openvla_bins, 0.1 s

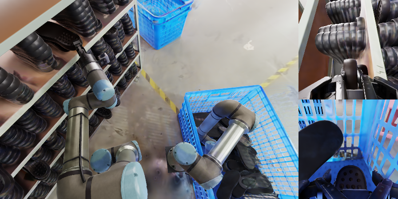R 456 638 1161, 0 100 7, -100 0 3, 88. L -336 -256 721, -53 -74 41, 2 47 88, 29. Camera 1452, -2 -47 -88

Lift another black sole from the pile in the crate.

128 132 130 126 127 129 255 126 127 128 128 128 128 55
